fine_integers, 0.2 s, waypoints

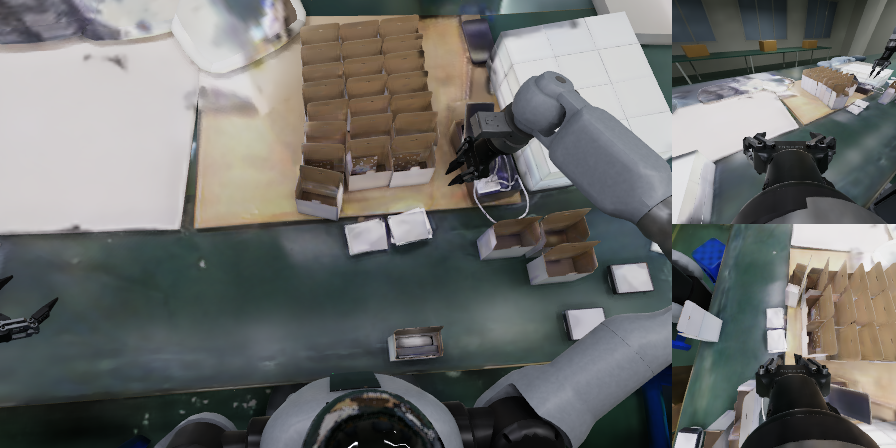R 494 -259 184, -3 34 -94, 100 6 -1, 25. L 306 584 257, 73 -40 -56, -48 -88 0, 102. Camera 96 24 1178, 30 -2 -95, -8 -100 0
49444,-25948,18396,-19701,-20788,-3380,2462,30597,58403,25741,25041,-6480,13343,10180

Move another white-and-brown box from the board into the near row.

54474,-24203,18687,-19643,-20909,-3430,2581,30597,58403,25741,25041,-6480,13343,10180
